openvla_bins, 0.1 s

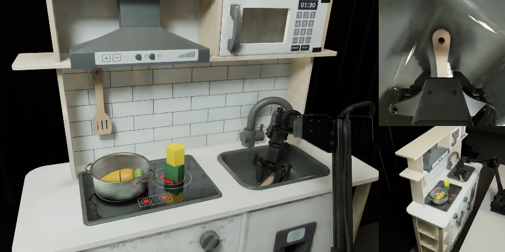R 199 134 801, -15 96 26, 78 27 -57, 34. Camera 451, 3 -92 -39

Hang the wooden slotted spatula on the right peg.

128 126 127 128 128 128 171
